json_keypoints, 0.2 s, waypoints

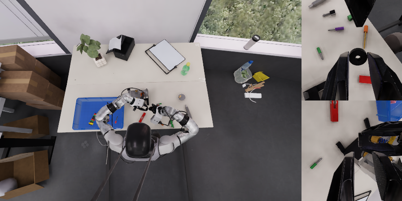R 229 -51 179, 23 57 -79, 27 74 61, 22. L 243 -14 147, -26 -75 -61, -94 34 -3, 22. Camera 19 -43 1053, 30 0 -95, 3 -100 1
{"right": {"points": [201.5, -119.3, 273.4, 223.8, -66.5, 165.9, 235.0, -35.5, 191.6]}, "left": {"points": [274.3, 76.1, 219.4, 223.5, -6.9, 146.0, 262.9, -21.3, 147.1]}}

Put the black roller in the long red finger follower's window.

{"right": {"points": [207.3, -105.0, 254.8, 229.5, -54.3, 146.3, 240.7, -22.5, 171.6]}, "left": {"points": [274.4, 75.9, 219.7, 229.0, -9.0, 146.4, 257.4, -19.4, 147.1]}}
